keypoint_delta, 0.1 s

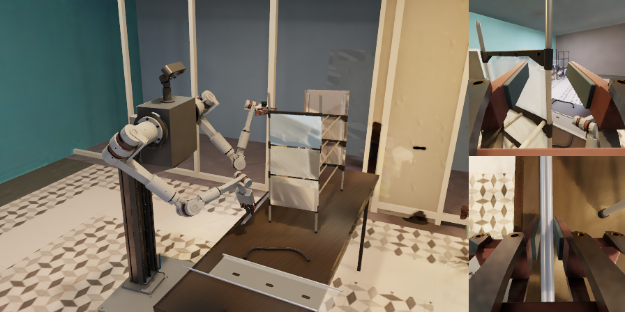R 88 1064 2014, 22 87 43, 90 -1 -44, 16. L 171 515 2055, 8 -14 -99, -99 5 -9, 50. Camera 1114, 0 34 94, 100 0 0

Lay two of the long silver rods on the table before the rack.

R505508500518500491489500504 L500500500496501499505500500
